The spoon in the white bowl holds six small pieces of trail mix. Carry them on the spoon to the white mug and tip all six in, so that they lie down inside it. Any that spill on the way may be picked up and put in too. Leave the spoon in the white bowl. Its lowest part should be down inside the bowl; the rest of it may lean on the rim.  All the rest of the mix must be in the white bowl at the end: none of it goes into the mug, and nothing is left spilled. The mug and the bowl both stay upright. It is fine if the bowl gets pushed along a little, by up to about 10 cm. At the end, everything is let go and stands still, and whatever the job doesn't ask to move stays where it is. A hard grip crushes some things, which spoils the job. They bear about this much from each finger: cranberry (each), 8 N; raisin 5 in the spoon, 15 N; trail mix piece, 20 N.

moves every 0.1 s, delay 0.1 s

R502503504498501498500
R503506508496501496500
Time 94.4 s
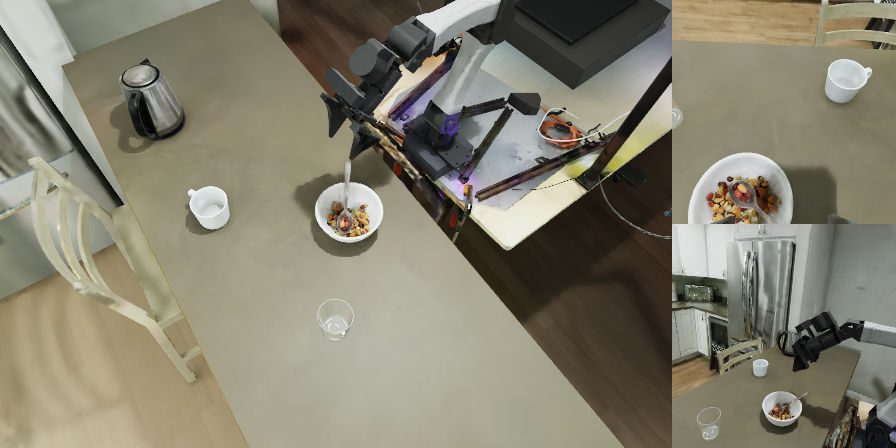C560 R497719425438566456441499581073

R507513515491502491495
R511522522487503486495
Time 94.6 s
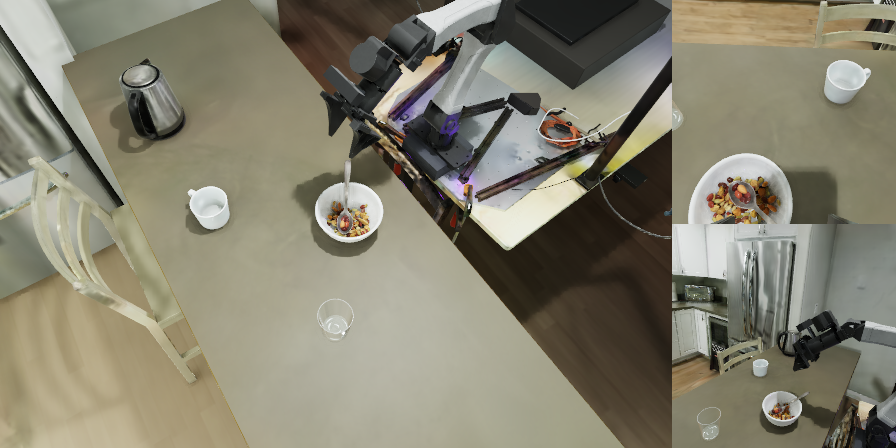C560 R496718427438564455442501581072

R516532523484503481495
R519536519483501479500
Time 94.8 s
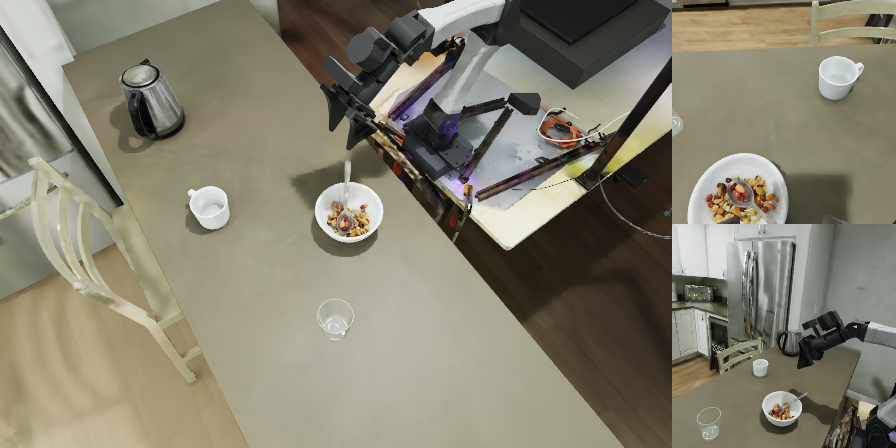C560 R496719432439564454446508584066

R520534513481500478495
R520531510480500478500
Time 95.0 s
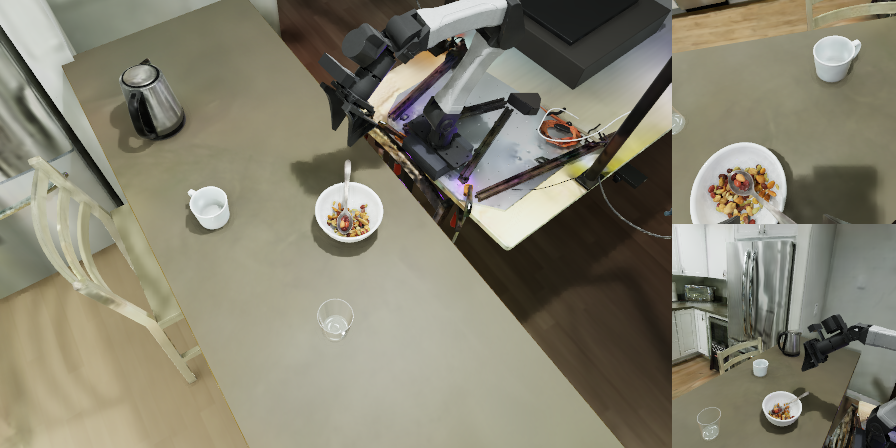C560 R498724437443566451450519584064

R519528507479500479500
R519526506478500479500
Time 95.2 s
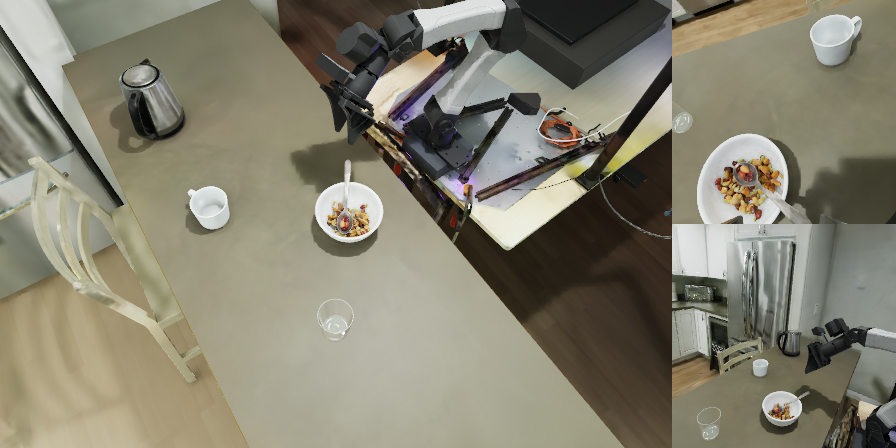C560 R499727440447566447455531583060

R518524503478500479496
R517523502478500479500
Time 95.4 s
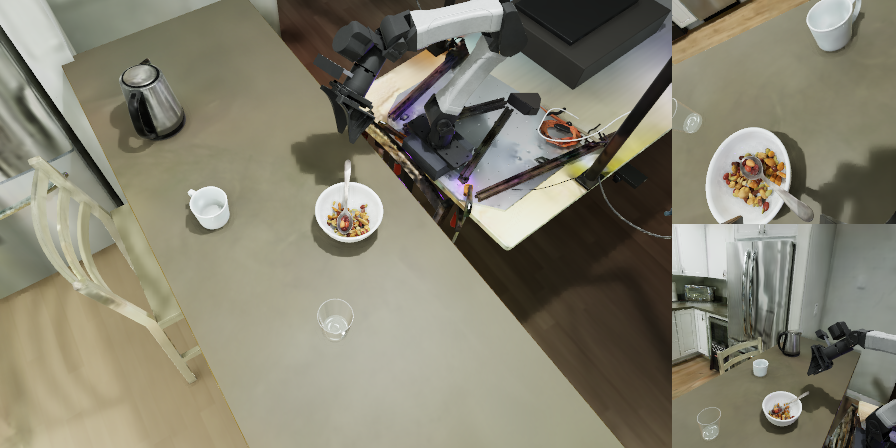C560 R500730442451565442460543581060

R515525499478500478494
R514526498478501477500
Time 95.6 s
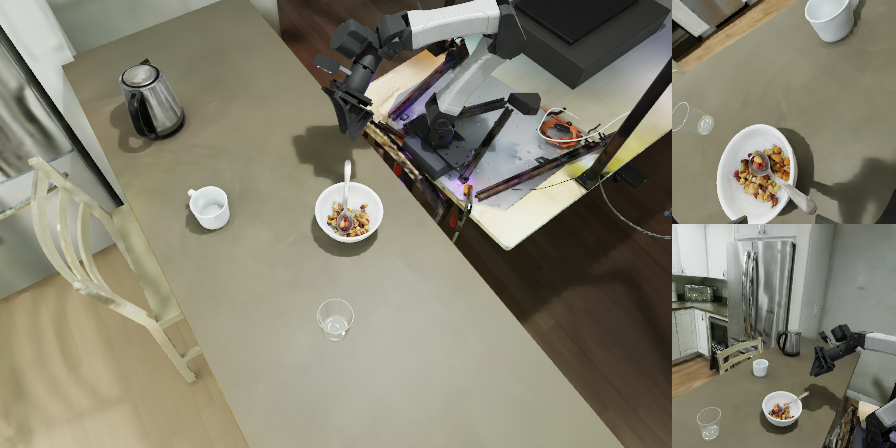C560 R501732444454562436464553577054

R513522496483500481500
R512518495483500482500
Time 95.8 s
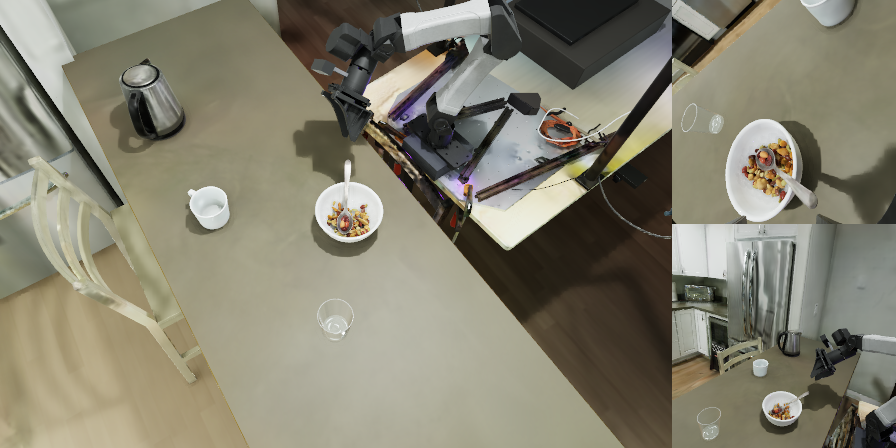C560 R502735444459560431471563572054

R510516494484501484500
R509517496485502484500
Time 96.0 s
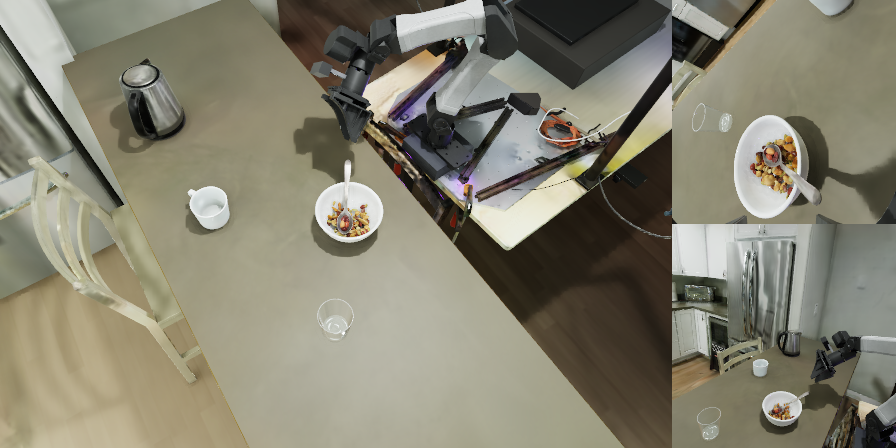C560 R503736444462557428474569568054

R509518496485502482494
R508517495484502482494
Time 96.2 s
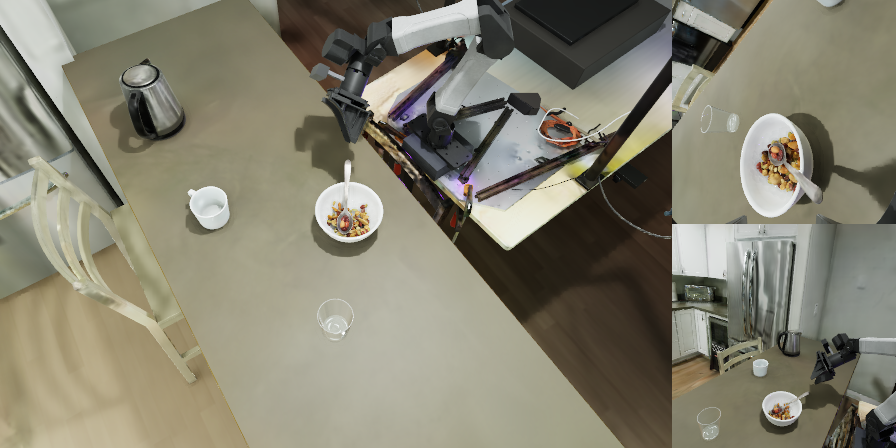C560 R503737444464555425479574564052

R507516495485502483500
R508515495487502485500
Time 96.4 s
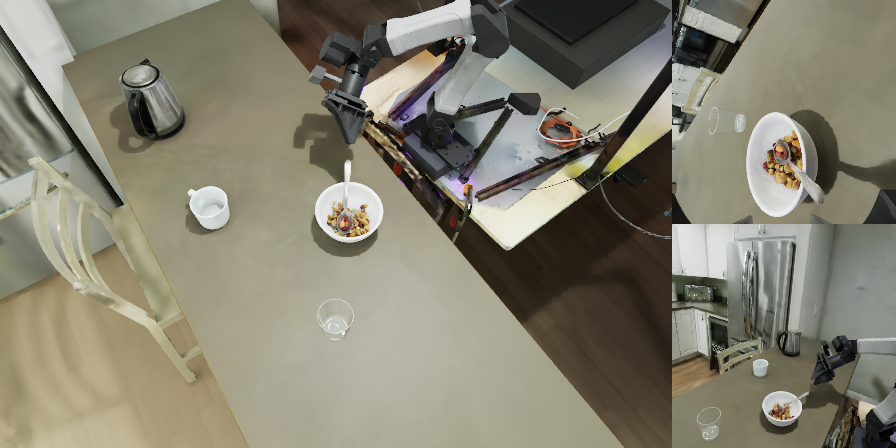C560 R503738443466552422485579560046

R508512495488502486500
R507510496491502489500
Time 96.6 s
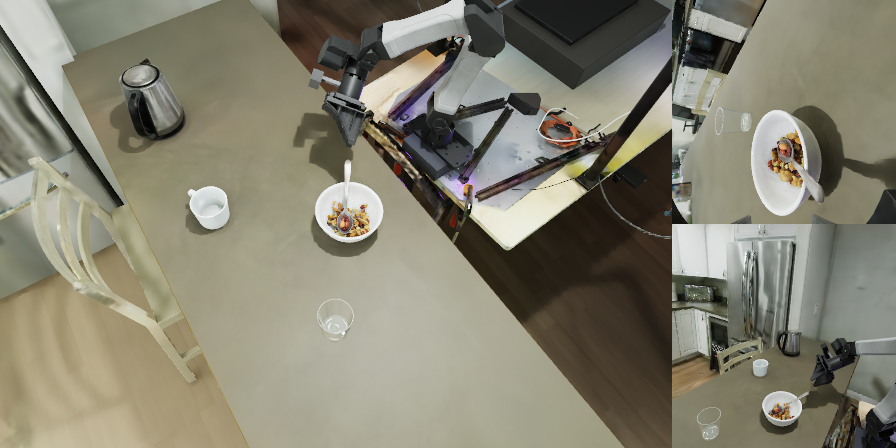C560 R503739443468550420489582556048

R507510497493501491500
R507510497495501492500
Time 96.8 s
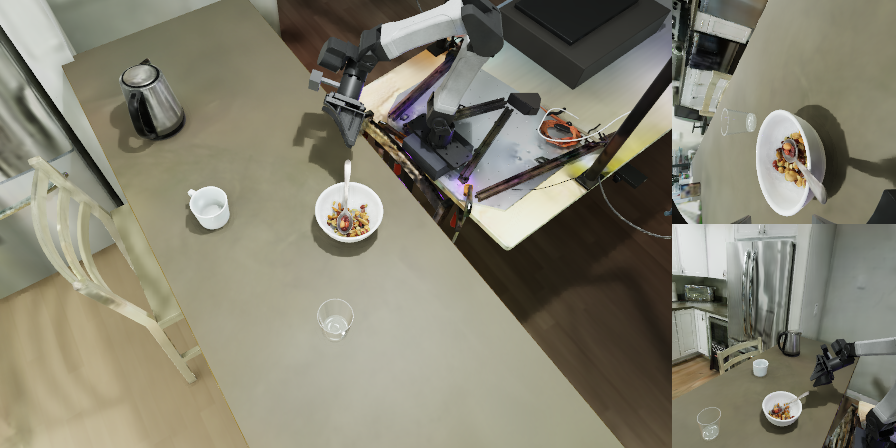C560 R503739442468548418491584553048

R507511498496501492500
R507512499497501492500
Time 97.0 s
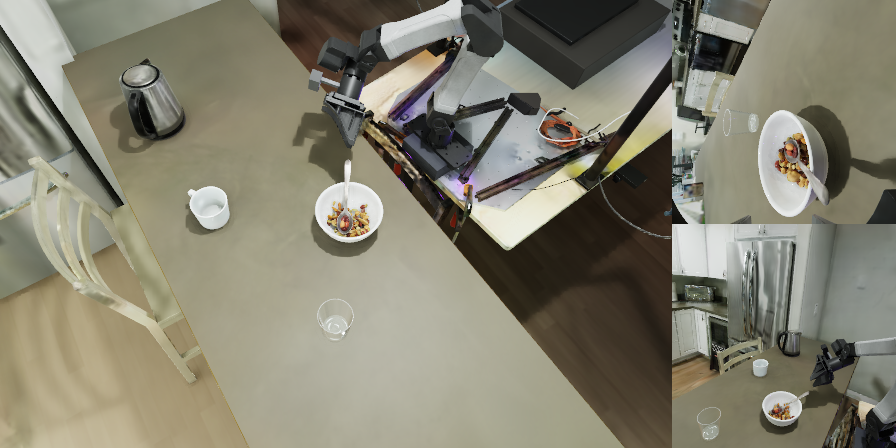C560 R503739442468547418491585552048

R508512499497500492500
R507510499497500493500
